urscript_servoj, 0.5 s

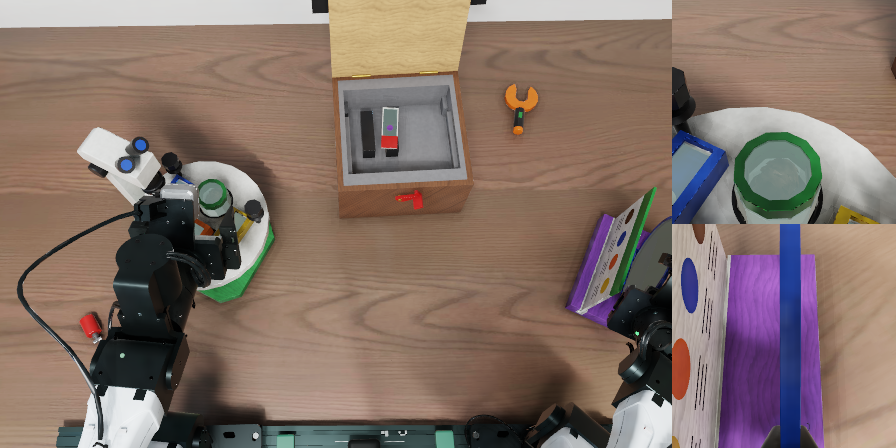R joints -42 44 23 -24 -11 -11, 203 -394 124, 63 -33 -70, -46 -89 1, 4. L joints -7 47 23 -3 -2 -1, 303 224 196, 89 -6 -44, -6 -100 1, 86. Camera 19 23 914, 35 2 -94, 0 -100 -2
servoj([-0.7273, 0.7728, 0.3977, -0.4192, -0.1855, -0.1900]) # right
rq_move(244) # right
servoj([-0.1241, 0.8158, 0.4085, -0.0602, -0.0354, -0.0204]) # left
rq_move(13) # left

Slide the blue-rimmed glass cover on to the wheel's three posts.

servoj([-0.6965, 0.7176, 0.6413, -0.5646, -0.1301, -0.0927]) # right
rq_move(255) # right
servoj([-0.0652, 0.7068, 0.6742, -0.6559, -0.0308, -0.0283]) # left
rq_move(55) # left
